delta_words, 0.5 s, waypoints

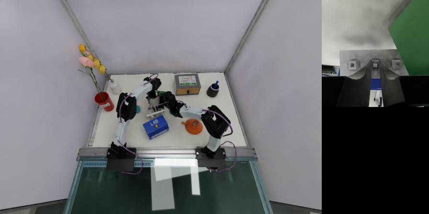R -26 802 567, -57 36 74, -8 87 -49, 3. L -72 891 487, 5 98 -18, 94 1 34, 16. Camera 962, -3 87 50, 100 3 0

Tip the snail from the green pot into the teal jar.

R left 1 up 1 tipaway 0 close 3 L right 1 up 8 near 6 tipnear 2 close 16
